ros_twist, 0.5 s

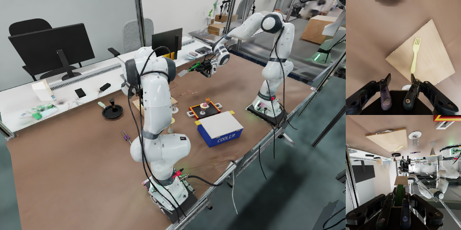R 505 -163 276, 22 98 1, -97 21 7, 20. L 546 249 99, -11 -26 -96, 72 -69 11, 62. Camera -352 753 964, 55 -46 -70, -64 -77 0

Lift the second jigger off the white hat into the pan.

right_twist: {linear: {x: 0.000, y: 0.000, z: 0.000}, angular: {x: 0.00, y: 0.00, z: 0.00}}
right_gripper: {position: 0.000}
left_twist: {linear: {x: -0.110, y: 0.040, z: 0.007}, angular: {x: -0.37, y: 0.34, z: 0.06}}
left_gripper: {position: 0.062}
